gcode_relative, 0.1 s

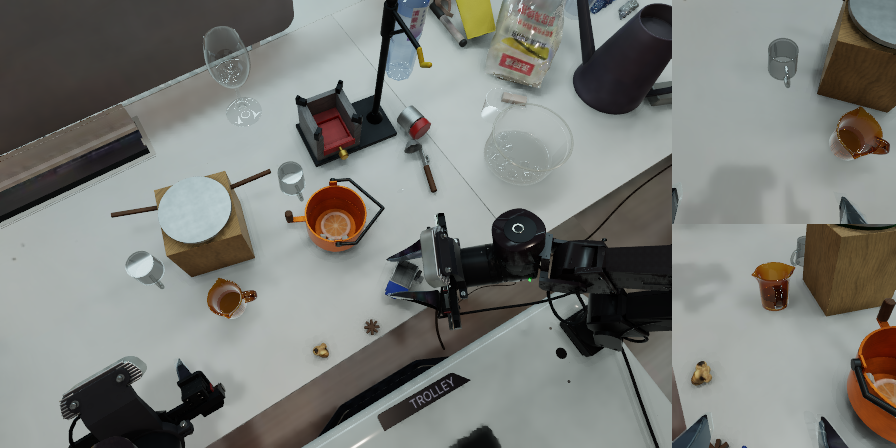R 216 -39 133, 42 83 -36, 90 -45 2, 44. L 236 319 208, 77 3 -63, 4 -100 0, 77. Camera 117 126 771, 32 -18 -93, -48 -87 1

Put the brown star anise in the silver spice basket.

T1 G91 G1 X3.3 Y11.3 Z1.2 A-4.8 B1.0 C1.7 S50.4
T2 G91 G1 X0.0 Y0.0 Z0.0 A0.0 B0.0 C0.0 S77.6
